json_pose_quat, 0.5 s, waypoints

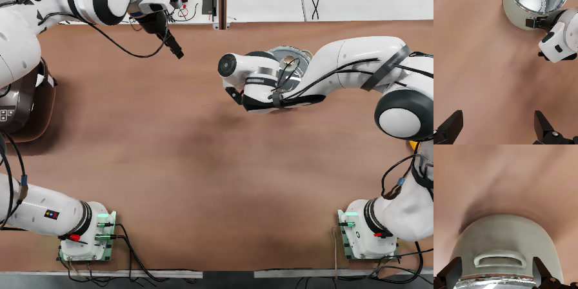R 519 -156 131, 32 -43 -84, 79 62 -2, 90. L 504 170 384, 4 -29 -96, -81 -56 14, 90. Camera -96 20 1060, 36 2 -93, 0 -100 -2
{"right": {"position": [0.519, -0.156, 0.131], "rotation": [0.248, 0.419, 0.864, -0.131], "gripper": 0.090}, "left": {"position": [0.504, 0.170, 0.384], "rotation": [0.122, 0.880, -0.451, 0.087], "gripper": 0.090}}

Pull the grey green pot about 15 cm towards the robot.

{"right": {"position": [0.527, -0.157, 0.117], "rotation": [0.250, 0.428, 0.859, -0.128]}, "left": {"rotation": [0.117, 0.883, -0.446, 0.085]}}
